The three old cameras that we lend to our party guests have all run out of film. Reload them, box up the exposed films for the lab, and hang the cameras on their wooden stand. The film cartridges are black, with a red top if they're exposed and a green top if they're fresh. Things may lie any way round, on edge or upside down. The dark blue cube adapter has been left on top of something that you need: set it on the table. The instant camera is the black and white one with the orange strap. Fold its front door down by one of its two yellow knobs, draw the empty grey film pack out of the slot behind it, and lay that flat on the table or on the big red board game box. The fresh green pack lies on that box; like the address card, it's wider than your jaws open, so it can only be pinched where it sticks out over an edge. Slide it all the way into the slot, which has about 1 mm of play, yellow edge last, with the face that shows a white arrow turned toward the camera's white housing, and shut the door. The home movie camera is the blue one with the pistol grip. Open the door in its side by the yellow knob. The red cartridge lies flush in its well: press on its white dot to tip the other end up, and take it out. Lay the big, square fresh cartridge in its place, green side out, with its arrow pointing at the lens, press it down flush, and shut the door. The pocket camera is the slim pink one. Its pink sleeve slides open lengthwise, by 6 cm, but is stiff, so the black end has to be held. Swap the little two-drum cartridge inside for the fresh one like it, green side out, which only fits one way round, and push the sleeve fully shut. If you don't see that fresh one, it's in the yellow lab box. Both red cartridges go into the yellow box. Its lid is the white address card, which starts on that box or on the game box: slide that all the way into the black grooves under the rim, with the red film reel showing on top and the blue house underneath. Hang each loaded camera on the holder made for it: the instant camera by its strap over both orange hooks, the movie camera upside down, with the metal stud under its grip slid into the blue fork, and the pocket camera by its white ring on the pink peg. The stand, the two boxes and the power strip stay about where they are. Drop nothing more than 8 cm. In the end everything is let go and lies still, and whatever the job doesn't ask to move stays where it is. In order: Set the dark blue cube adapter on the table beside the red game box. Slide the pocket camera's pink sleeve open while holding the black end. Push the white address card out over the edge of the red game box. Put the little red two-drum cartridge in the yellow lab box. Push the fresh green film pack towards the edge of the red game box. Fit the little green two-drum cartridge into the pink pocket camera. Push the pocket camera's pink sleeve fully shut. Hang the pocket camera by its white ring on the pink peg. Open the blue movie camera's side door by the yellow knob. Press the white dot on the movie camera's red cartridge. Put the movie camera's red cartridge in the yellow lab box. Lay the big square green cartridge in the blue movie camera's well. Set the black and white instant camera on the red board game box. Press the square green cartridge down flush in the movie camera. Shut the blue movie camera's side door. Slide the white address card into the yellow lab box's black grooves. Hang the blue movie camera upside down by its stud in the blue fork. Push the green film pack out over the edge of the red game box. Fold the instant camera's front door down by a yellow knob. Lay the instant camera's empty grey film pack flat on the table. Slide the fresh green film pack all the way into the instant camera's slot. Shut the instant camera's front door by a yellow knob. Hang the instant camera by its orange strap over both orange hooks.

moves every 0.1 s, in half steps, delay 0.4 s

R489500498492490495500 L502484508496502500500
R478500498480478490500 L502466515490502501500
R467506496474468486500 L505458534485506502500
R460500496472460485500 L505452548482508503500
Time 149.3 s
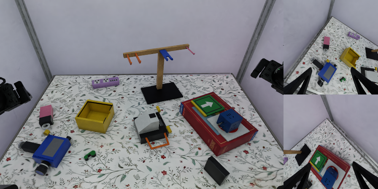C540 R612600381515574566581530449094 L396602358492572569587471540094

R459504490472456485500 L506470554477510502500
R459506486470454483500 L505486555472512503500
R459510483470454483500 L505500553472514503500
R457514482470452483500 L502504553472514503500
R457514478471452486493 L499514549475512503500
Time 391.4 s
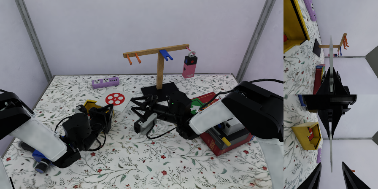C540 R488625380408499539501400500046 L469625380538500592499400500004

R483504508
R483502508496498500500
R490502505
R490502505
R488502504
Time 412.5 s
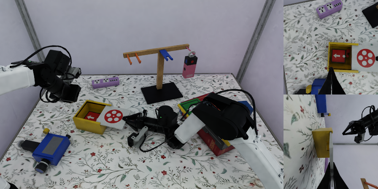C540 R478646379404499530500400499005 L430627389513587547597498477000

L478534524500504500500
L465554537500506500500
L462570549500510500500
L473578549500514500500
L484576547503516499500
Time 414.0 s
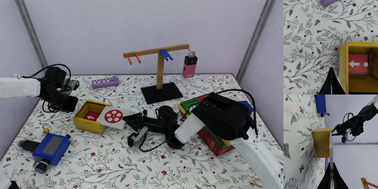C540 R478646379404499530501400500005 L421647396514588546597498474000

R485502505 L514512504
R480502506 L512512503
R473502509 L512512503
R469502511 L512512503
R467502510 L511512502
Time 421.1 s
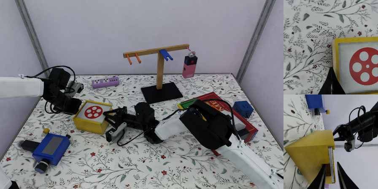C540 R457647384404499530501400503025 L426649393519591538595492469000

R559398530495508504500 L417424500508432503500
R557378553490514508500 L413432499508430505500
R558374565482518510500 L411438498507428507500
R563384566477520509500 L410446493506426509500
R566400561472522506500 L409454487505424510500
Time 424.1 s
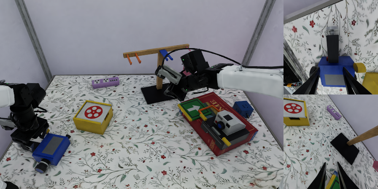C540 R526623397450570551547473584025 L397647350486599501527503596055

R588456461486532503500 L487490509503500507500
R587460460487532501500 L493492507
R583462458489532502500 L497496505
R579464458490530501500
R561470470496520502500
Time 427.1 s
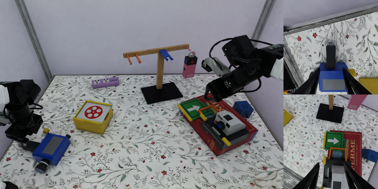C540 R563612376476587543587500550055 L392644353477597506523499597055

R500504500
R500504500
hold
hold
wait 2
L497514501
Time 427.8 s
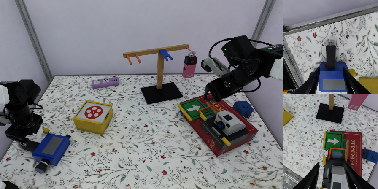C540 R563612376476587543587499550055 L392644353477597506523499597055

L493528500
L487542501502498501500
L486556496
L488562490
L490554494
L490546496
L495534497
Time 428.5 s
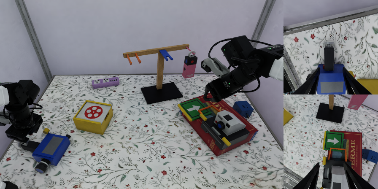C540 R563612376476587543587499550055 L390646355477597508521497598055

L495532492
L498532489
L495534485
L495536485
L495536485
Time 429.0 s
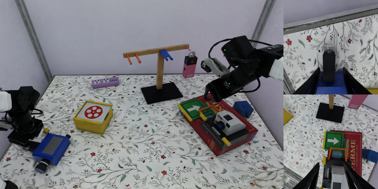C540 R563612376476587542587500550055 L388653355477597509521496598055

L497530486
L498524485
L501520484
L502518482
L501518479493500500500
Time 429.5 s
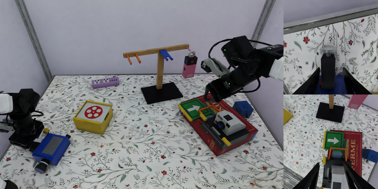C540 R563612376476587542587500550055 L387656356477597509521496598055

L501518479493500500500
L501516479493500500500
L502514482493502500500
L501508487
L504504490
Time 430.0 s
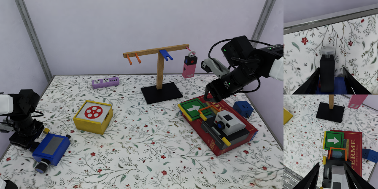C540 R563612376476587542587500550055 L387657356477597510521495598055

L504504490
L503504492
L501504491
L502502494
L502496501
L501492510
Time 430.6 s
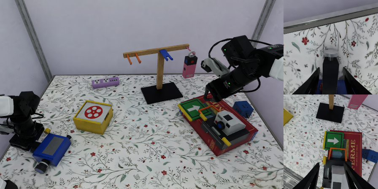C540 R563612376476587542587500550055 L387658355476597509521496598055

L500492512506498499500
L500492512507498500500
L500492512507498500500
L500492512506498502500
L500492512506498502500
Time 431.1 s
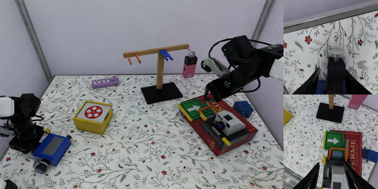C540 R563612376476587542587500550055 L387659353477597505521500598055

L500492512
L498492511
L499492509
L499492509
L498494506
L498496506
L500498504
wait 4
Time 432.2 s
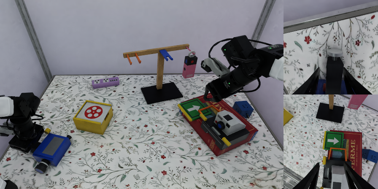C540 R563612376476587542587500550055 L387659353477597507521498598055

hold
L498500499
L498498499
L498498499500500500460
L498498499500500500460
L498498499500500500473
L500498500500500500486
L500498500500500500486
L500498500500500500486
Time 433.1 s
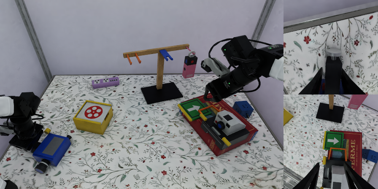C540 R563612376476587542587500550055 L387658354476597507521498598036

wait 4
L501474503
L501450503
L508418514501506498490
L516398524501510498490
L537402535498522499490
L553414540496530500490
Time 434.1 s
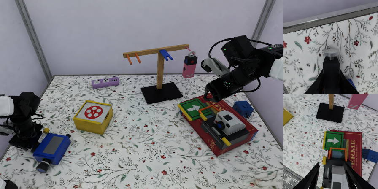C540 R563612376476587542587500550055 L387657354476597507521498598030

L565438536493536500490
L564458533490534501490
L553480524487530501490
L556484528489530502490
L560480533492530502490
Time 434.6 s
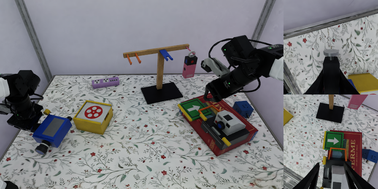C540 R563612376476587542587500550055 L392638364477596517530490595030

L560482533494530501490
L566482535496530502490
L570486532496532502490
L564490529494530501490
L572492529496530502490
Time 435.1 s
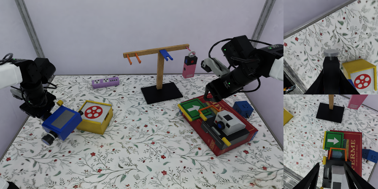C540 R563612376476587542587500550055 L406630373479596520549492587030

L574492525497530501490
L570494523497528501490
L577496520497530501490
L580498520496530502490
L575500517496528502490
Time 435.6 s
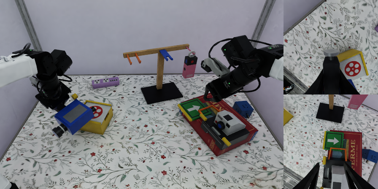C540 R563612376476587542587500550055 L417626378482595524562492578030

L580502515497530501490
L582504512497530501490
L575504509497528501490
L583506508497528501490
L585510504497528501490
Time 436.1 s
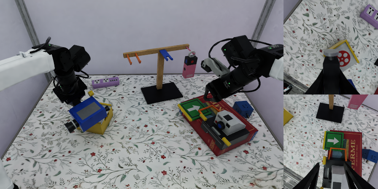C540 R563612376476587542587500550055 L434624383487595528576491564030

L579510503497526501490
L584512499497528501490
L586514495497528501490
L579512495497526501490
L584516491499528502490
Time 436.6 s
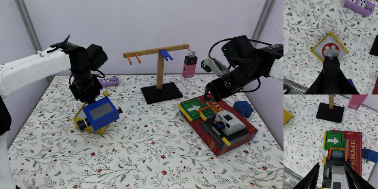C540 R563612376476587542587500550055 L448623385491595531585491553030

L586518488497528501490
L579518488497526501490
L582520486497526501490
L583524481497526501490
L576522482497524501490
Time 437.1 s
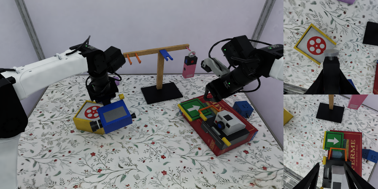C540 R563612376476587542587500550055 L464624384496594533592491539030

L582526476497526501490
L583528474496526502490
L574528476496524502490
L576532470496524502490
L575538464496524502490
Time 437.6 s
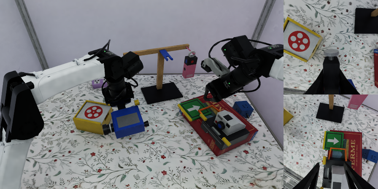C540 R563612376476587542587500550055 L480627380500594533597491523030

L568534467496522502490
L572538465496524502490
L573544463496524502490
L562542466496522502490
L561552463495520504490
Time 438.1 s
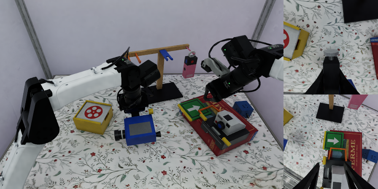C540 R563612376476587542587500550055 L493632375503594533599493511030

L561558463495520504490
L556554467494518501490
L544560471493514503490
L534556479493512503490
L529552488494508501490
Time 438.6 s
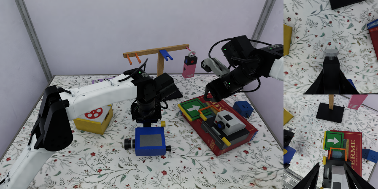C540 R563612376476587542587500550055 L506640368505595531600496498030

L526542493496508500490
L521538492497506498490
L519532493497506498490
L518530495498506496490
L511536493497504498490
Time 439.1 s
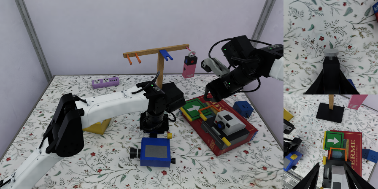C540 R563612376476587542587500550055 L510649364502596529600500493030

L507542493496504500490
L504544490494504501490
L505542492494504501490
L505538492494504501490
L505534492494504501490
